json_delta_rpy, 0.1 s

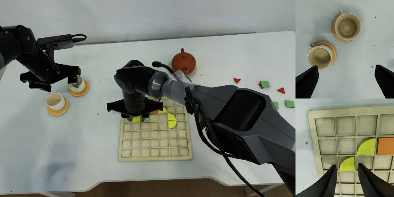R 336 69 23, 3 7 -100, -2 -100 -7, 33. L 411 288 120, 17 -2 -98, 6 -100 3, 83. Camera 20 -2 630, 54 4 -84, -3 -100 -7

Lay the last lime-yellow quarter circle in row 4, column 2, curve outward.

{"right": {"position": {"x": 0.6, "y": -0.1, "z": 0.3}, "rotation": {"roll": 0.0, "pitch": -0.2, "yaw": 0.1}, "grip": 0.39}, "left": {"grip": 0.84}}
